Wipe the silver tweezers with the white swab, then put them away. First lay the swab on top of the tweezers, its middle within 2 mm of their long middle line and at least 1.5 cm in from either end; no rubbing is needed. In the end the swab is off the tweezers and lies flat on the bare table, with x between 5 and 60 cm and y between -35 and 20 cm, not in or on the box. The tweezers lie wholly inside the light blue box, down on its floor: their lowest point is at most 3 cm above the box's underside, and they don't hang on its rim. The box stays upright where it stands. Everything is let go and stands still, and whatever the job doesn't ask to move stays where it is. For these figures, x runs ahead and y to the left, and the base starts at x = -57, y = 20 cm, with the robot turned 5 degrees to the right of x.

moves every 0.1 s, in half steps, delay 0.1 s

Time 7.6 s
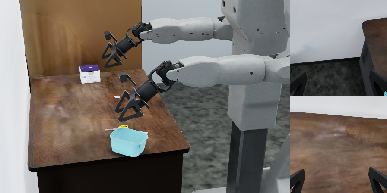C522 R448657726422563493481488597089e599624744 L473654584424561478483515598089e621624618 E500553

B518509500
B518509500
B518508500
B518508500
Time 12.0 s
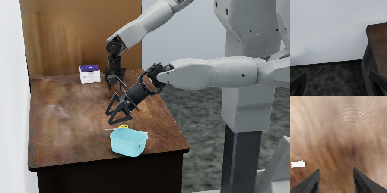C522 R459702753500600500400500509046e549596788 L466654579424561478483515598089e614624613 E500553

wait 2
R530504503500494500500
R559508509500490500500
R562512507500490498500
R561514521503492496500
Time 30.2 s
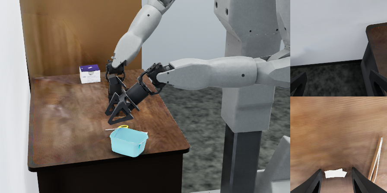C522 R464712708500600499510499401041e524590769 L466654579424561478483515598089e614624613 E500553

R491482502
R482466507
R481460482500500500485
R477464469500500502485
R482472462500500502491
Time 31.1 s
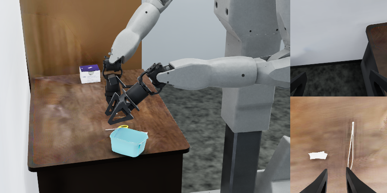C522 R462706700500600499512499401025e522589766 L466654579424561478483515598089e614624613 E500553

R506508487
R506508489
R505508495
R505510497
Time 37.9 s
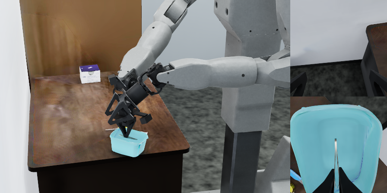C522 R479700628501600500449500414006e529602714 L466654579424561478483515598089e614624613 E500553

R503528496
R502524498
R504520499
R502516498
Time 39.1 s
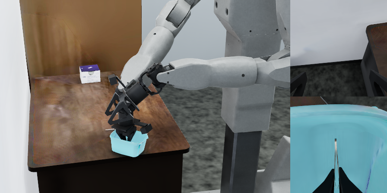C522 R479709628501600500449500414006e532602707 L466654579424561478483515598089e614624613 E500553

R502502500500500502510
R500502500500500502510
R502502500500500500508
hold
hold
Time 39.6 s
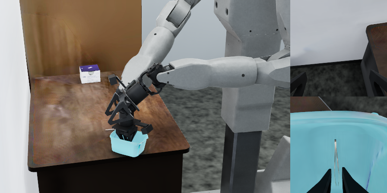C522 R479709627500600499450499413015e532602707 L466654579424561478483515598089e614624613 E500553

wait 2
R500462500
R500426500
R498406498
R486406508
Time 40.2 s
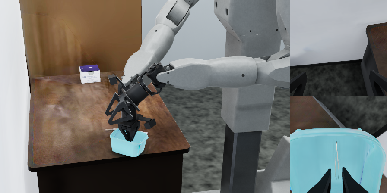C522 R482701626501600500451500413015e531603712 L466654579424561478483515598089e614624613 E500553

R486404508
R491404502
R494440499
R494478499
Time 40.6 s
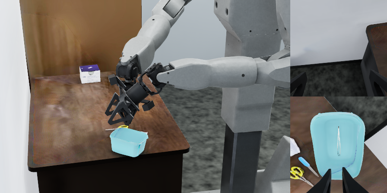C522 R480684628500600500451500413015e526600721 L466654579424561478483515598089e614624613 E500553

R497500504
R504502503
hold
hold
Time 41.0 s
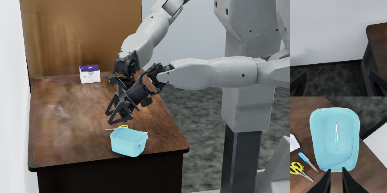C522 R479681628499600500450499413015e525600722 L466654579424561478483515598089e614624613 E500553

hold
hold
hold
hold
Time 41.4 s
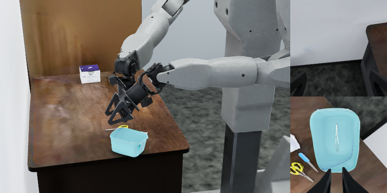C522 R479681628500600500450500413015e525600722 L466654579424561478483515598089e614624613 E500553

hold
hold
hold
hold
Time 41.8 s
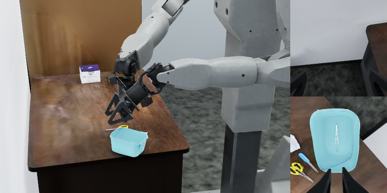C522 R479681628500600500450500413015e525600722 L466654579424561478483515598089e614624613 E500553

hold
hold
hold
hold
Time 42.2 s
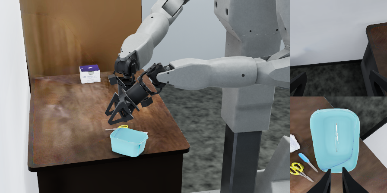C522 R479681628500600500450500413015e525600722 L466654579424561478483515598089e614624613 E500553

done
